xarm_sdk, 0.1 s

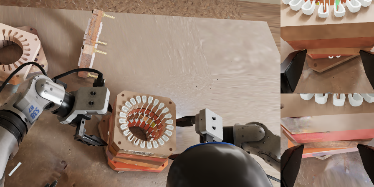R 216 -84 65, 19 82 -54, 97 -24 -2, 73. L 252 63 67, -20 -81 -55, -97 24 0, 73. Camera 2 199 706, 44 -30 -85, -13 -96 26
right.set_servo_cartesian([215.8, -84.0, 64.5, -178.1, -57.0, 74.6])
right.set_gripper_position(756)
left.set_servo_cartesian([252.3, 63.1, 67.5, -179.6, -56.8, -104.3])
left.set_gripper_position(761)

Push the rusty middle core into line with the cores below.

right.set_servo_cartesian([214.8, -79.2, 69.0, -179.1, -58.7, 77.7])
left.set_servo_cartesian([243.8, 49.6, 70.9, -178.8, -58.8, -106.2])
left.set_gripper_position(757)
